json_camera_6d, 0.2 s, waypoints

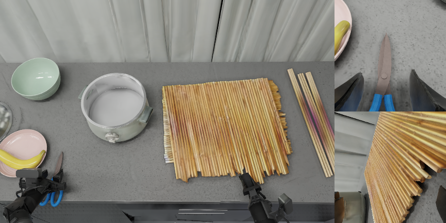R 263 234 913, -15 -66 73, 36 66 67, 94. L -401 219 1004, 9 -34 94, 100 5 -8, 51. Camera 1011, -3 -49 -87
{"right": {"position": [0.263, 0.234, 0.913], "rotation": [0.923, -0.358, -0.141, 0.357, 0.656, 0.665], "gripper": 0.094}, "left": {"position": [-0.401, 0.219, 1.004], "rotation": [0.018, -0.938, -0.346, 0.996, 0.047, -0.075], "gripper": 0.051}}

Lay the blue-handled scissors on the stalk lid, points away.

{"right": {"position": [0.262, 0.228, 0.913], "rotation": [0.935, -0.338, -0.111, 0.317, 0.650, 0.690], "gripper": 0.095}, "left": {"position": [-0.401, 0.219, 1.004], "rotation": [0.019, -0.938, -0.345, 0.996, 0.047, -0.074], "gripper": 0.050}}
